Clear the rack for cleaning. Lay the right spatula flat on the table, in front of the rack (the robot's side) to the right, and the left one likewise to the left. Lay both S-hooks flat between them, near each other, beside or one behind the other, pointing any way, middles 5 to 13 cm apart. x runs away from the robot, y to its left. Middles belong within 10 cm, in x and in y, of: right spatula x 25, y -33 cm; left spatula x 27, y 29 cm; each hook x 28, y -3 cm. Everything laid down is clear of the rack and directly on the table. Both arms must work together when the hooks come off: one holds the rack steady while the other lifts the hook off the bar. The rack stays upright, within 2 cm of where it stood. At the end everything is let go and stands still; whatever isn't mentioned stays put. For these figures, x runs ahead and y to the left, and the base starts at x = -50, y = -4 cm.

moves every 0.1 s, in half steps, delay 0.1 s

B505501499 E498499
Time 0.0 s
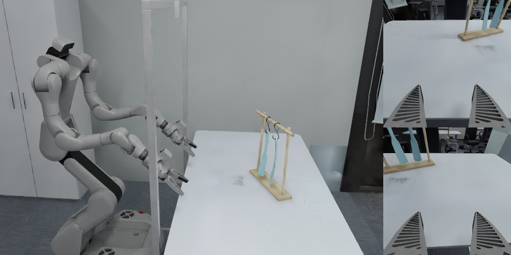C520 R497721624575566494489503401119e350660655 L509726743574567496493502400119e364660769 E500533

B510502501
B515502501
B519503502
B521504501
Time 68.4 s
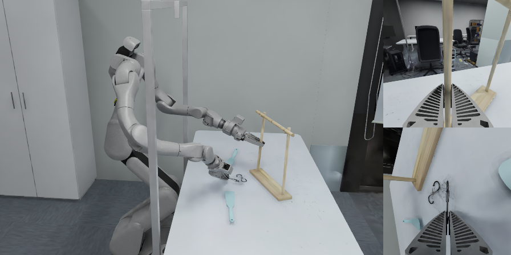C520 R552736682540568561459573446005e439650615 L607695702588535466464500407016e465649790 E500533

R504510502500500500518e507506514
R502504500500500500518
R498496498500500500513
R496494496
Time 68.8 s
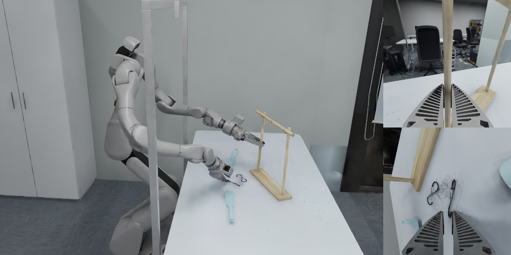C520 R552738683540568562459574446021e439651616 L607695702588535466464500407016e465649790 E500533

R493472492
R491456489
R489442487
R489430487
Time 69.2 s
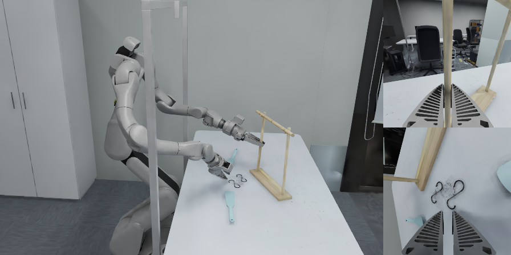C520 R551730681540568562459574446021e437650613 L607695702588535466464500407016e465649790 E500533

R493452488
R495478492
R500494496
R502498498
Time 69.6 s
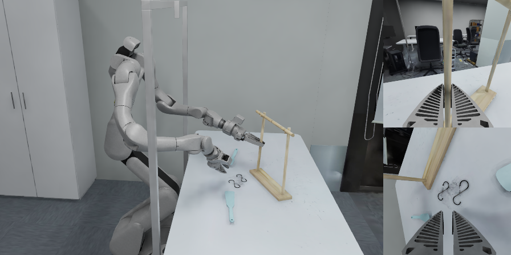C520 R550722680540568562459573446021e435648610 L607695702588535466464500407016e465649790 E500533

hold
hold
R504500498
R504500498
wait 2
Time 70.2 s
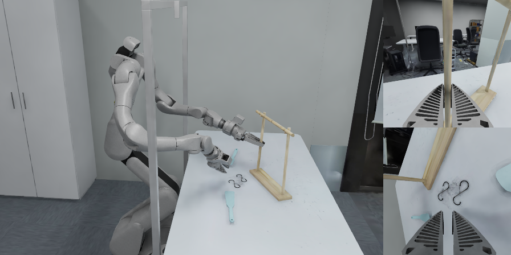C520 R550721680540568562459573446021e435648609 L607695702588535466464500407016e465649790 E500533

hold
R502500498500500500529 L500500500500500500535
R500500500500500500529 L500500500500500500535
R500500500500500500514 L500498500500500500527
L500498500500500500506
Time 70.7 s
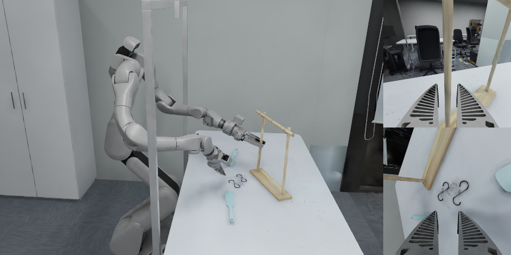C520 R550722680540568562459573446048e435648609 L607696702587535466464500407047e465649790 E500533

hold
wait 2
R500494498 L494492502
R498488496 L486488505
R493466490 L465474514
